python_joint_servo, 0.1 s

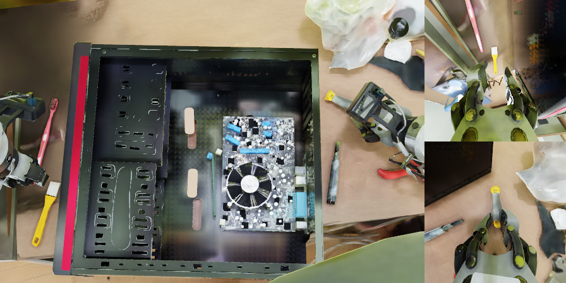R joints -15 -33 -41 -75 -15 2 -21, 447 -333 25, 66 38 -65, 60 -79 15, 19. L joints 7 -53 14 -58 -4 -14 -62, 480 296 115, -5 -10 -99, -53 -84 11, 33. Camera 196 47 1079, 25 -8 -96, -29 -96 0
right.servo_j([-0.263, -0.581, -0.716, -1.306, -0.264, 0.032, -0.363])
right.gripper.move(0.019)
left.servo_j([0.115, -0.922, 0.242, -1.017, -0.062, -0.238, -1.091])
left.gripper.move(0.033)

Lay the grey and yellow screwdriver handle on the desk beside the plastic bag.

right.servo_j([-0.266, -0.580, -0.715, -1.304, -0.264, 0.030, -0.359])
right.gripper.move(0.000)
